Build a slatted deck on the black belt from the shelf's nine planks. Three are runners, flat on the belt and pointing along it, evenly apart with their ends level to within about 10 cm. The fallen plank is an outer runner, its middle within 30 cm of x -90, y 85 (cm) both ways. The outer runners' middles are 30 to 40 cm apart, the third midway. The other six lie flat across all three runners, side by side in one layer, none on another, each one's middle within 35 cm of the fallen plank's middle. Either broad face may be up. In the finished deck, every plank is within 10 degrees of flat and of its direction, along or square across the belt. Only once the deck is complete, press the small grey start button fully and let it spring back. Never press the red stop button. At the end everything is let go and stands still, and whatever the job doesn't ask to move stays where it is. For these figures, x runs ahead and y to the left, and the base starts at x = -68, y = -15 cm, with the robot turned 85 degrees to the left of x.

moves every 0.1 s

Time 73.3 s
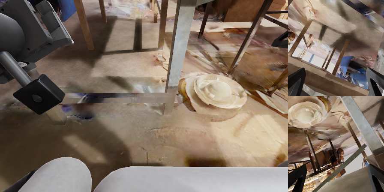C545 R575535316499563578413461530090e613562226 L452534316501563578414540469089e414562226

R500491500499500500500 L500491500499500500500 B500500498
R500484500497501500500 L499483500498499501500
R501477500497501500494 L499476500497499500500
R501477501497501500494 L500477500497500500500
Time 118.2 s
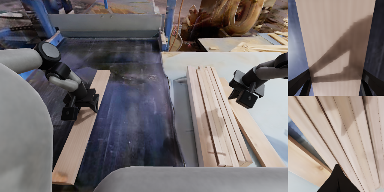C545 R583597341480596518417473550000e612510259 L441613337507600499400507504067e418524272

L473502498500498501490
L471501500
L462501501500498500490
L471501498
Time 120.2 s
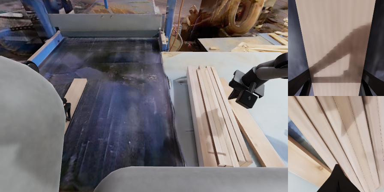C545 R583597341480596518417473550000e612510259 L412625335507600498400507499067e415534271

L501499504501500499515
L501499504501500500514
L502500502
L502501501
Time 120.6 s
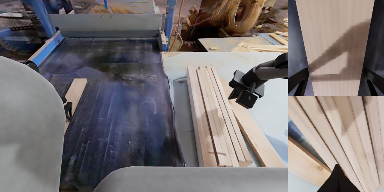C545 R583597341480596518417473550000e612510259 L412624336507600499400507499080e415534271

L502500502
L502500501
hold
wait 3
R486501502498498502500
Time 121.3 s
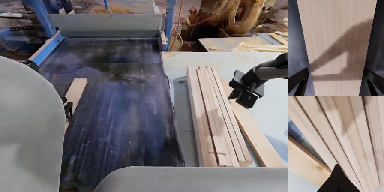C545 R583597341480596518417473550000e612510259 L412624336507600499400507499080e415534271

R472502503497496504500
R462503504496494505500
R463503504496494504500
R465503503496494504500
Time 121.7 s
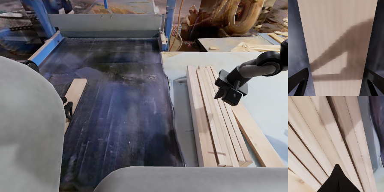C545 R568598343473596512416471545000e610513266 L412624336507600499400507499080e415534271

R465505502496495504500
R465507503495495504500
R469507503496495504500
R477512502498497503500 L500484500
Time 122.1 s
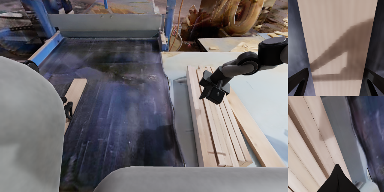C545 R555601345468594506415468541000e608517273 L412624336507600500400507499080e415533271

R484518500498498502500 L501469500
R492515501 L500471500
R497508501 L511479501
R499503502 L526487498499501499500
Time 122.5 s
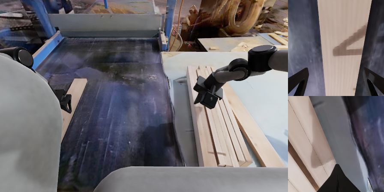C545 R552606344467594503414469541000e607521276 L416615337508600500400508498080e415528270

R501503502 L534486499499502499500
R501503502 L534486503500502499500
R501504500 L536490504
R501505500 L539494504
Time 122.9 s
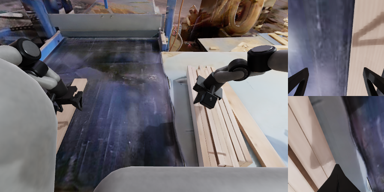C545 R552606344466594504414468541000e607521276 L429611337508600499400508499080e416524270

R501504500 L528496503
R499505498 L527495504501503499500
R497507497 L531496503
R496508496 L541495502499502498500
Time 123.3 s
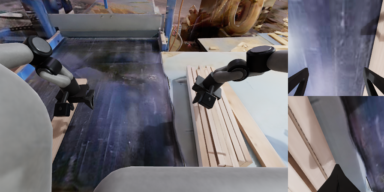C545 R551607345466594505415467541000e607521276 L440609339509600499400509501080e418523272

R498508495 L529495503
R494508495 L527495504501502499500
R489508495 L532497502
R485507495 L542495501500503499500
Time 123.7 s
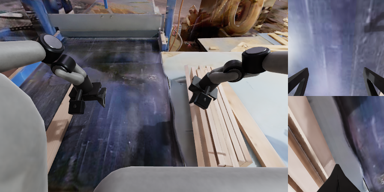C545 R547607345466594506415466541000e606522277 L452608340510599499401510501080e420522274

R490506494 L529495502
R492499496 L527495503
R490492499 L531497502499501499500
R488487502 L541495502499503498500
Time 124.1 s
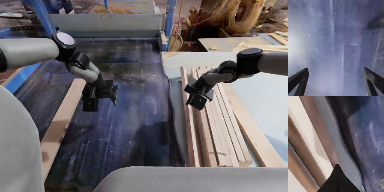C545 R544608344467594504415468542000e605522278 L464606341511599499401511503080e423521278

R489488502 L530496502
R491485502 L528496501
R491481503 L532497501
R489477505 L541495501500503499500
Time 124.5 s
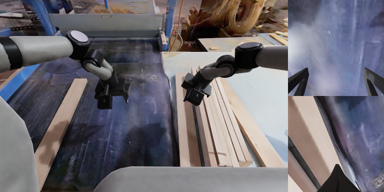C545 R541602345467594503415469542000e604520279 L475605342512599499401512503080e426521281

R492483504 L530495500500503498500
R503485500501498500514 L528496500500502499505
R513484499501498500506 L532497501500501499505
R518480499501498499505 L541495502
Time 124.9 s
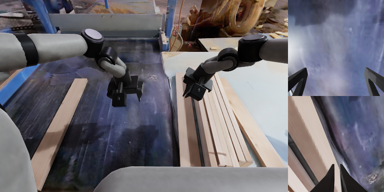C545 R541597345466594504414468540006e605518278 L487603344514599499401514505084e430522285

R514485500 L529496500
R520491497501497498514 L527497500500503499500
R529494494502494497514 L532497500
R537494495504494495508 L540496501
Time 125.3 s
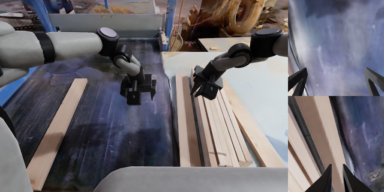C545 R548594343469595503411470535016e606515275 L497602344515599499401515507084e434523289

R527494499503497497500 L528496501
R525494498503496497515 L525497502499501499500
R530496496503494496515 L529497503
R535496495504493496509 L537496504500501499500
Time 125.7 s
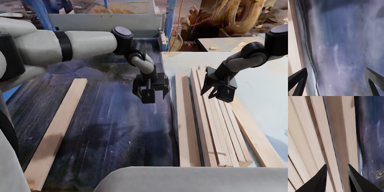C545 R560594341475597505407475526030e608513270 L511600344515599498401515508084e440524294

R527496498503497498500 L529496501
R526497496502497497516 L527495503
R531497495502494496515 L531495504500501499500
R535496494503493496509 L539493504
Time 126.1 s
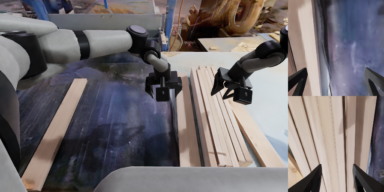C545 R571592340480598507404479518045e610512267 L523599345516599498402516509084e447526298

R526496497502497497500 L529495501
R526499493501496497515 L526501502
R532499493502493496515 L529504504500501499500
R538498492502493496509 L536504503
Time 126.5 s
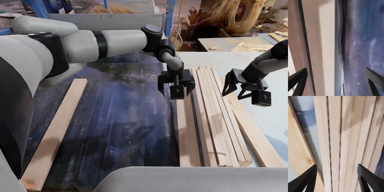C545 R583592338485598510402484510060e611511263 L534599346517598498402517510084e455528302

R539498491502494495516 L527511499
R539498491501494495516 L515517500
R537499490501493495509 L508522501
R531505491501494496512 L504515501
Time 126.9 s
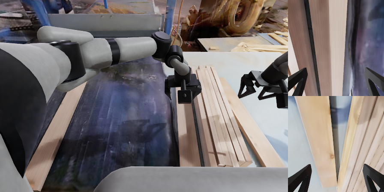C545 R599592337492599512400492501078e613511260 L539604347517599498402517511084e460533304

R525510492500495497511 L504505499
R518511493499495498507 L502501499
R514507494499496499500
R507503495
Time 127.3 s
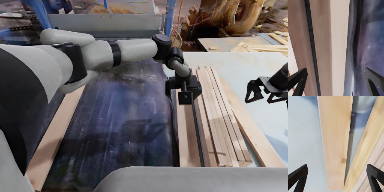C545 R606595335494599512400495496086e615513259 L540605347517599497402517511084e460533304

R502505497
R499507499
R499508499
R500507500
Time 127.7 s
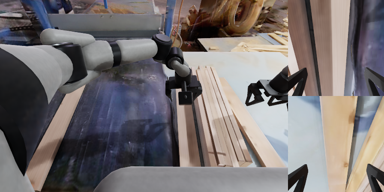C545 R607598334495599511400495496086e615514259 L540605347517598498402517511084e460533304

R499506501501499500500
R499507501
R499507500
R498505498
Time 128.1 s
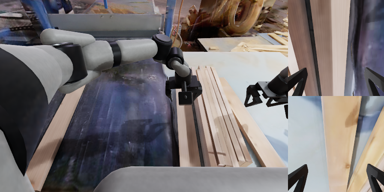C545 R608600335496599513400496496086e615515259 L540605347517598498402517511084e460533304

R498502499
hold
hold
hold
hold
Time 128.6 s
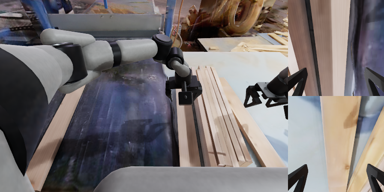C545 R608601335495599512400496495086e615515260 L540605347517598498402517511084e461534304

R497513501 L504510499
R496526502499501500500 L507521499
R494535501 L509529496
R498534501 L509529496
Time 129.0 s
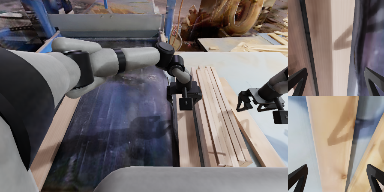C545 R604610336493599512400494495086e615519263 L542613347517599498402517511084e463538304

R502531503 L509526497
R502530502 L508524498
R501522501 L506518498
R501515501 L504512498
